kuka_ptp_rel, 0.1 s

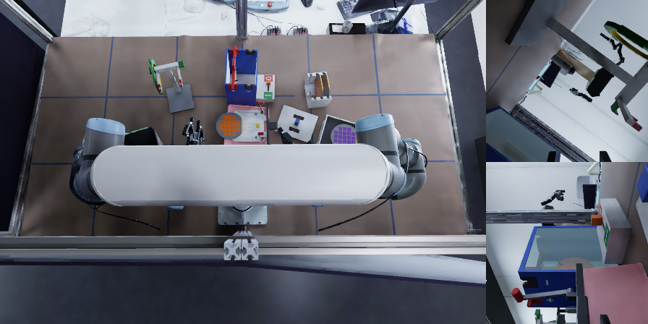R joints 0 -87 108 -157 -32 267, 349 -204 112, 84 55 0, 0 0 -100, 36. L joints 1 -102 -116 -38 1 85, 384 233 187, 100 -4 -2, 4 60 80, 42. Camera -141 -15 1607, 21 1 -98, -1 -100 -1

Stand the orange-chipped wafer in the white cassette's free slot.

R: GRIP(35.4)
L: PTP_REL {A1 0.68, A2 0.49, A3 -0.11, A4 1.03, A5 2.11, A6 0.66}
L: GRIP(42.4)
